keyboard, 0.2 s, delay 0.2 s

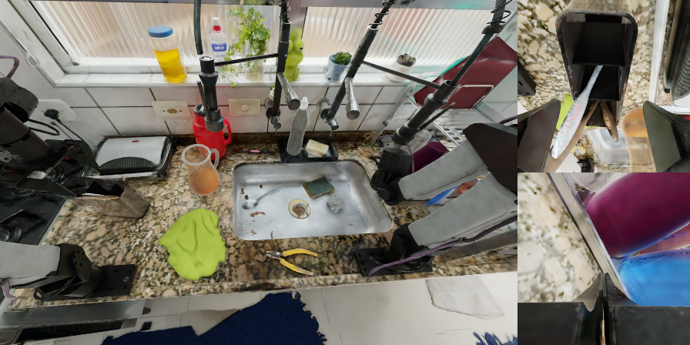R 530 510 382, 76 30 58, 60 -67 -43, 0. L -451 398 271, -3 100 -1, 7 1 100, 87. Camera 561, 3 79 61, 100 -3 0

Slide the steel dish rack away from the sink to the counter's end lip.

R> d5
